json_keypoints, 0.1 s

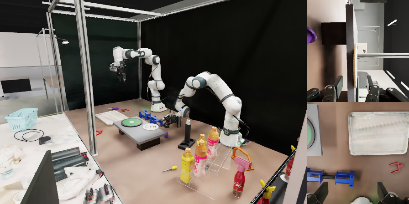R 502 -445 448, -15 -4 -99, 4 -100 3, 87. L 356 50 111, 100 6 1, -1 1 100, 47. Camera 1284 1222 755, -56 -78 -28, -82 58 0
{"right": {"points": [519.8, -440.7, 566.7, 499.2, -391.7, 446.5, 504.0, -499.0, 449.9]}, "left": {"points": [236.1, 43.2, 110.1, 355.6, 50.5, 144.8, 356.2, 49.6, 77.4]}}

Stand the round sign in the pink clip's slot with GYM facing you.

{"right": {"points": [519.8, -440.8, 566.8, 499.2, -391.8, 446.5, 504.0, -499.0, 450.0]}, "left": {"points": [267.9, 42.3, 107.9, 388.0, 47.7, 140.9, 387.6, 47.8, 73.4]}}
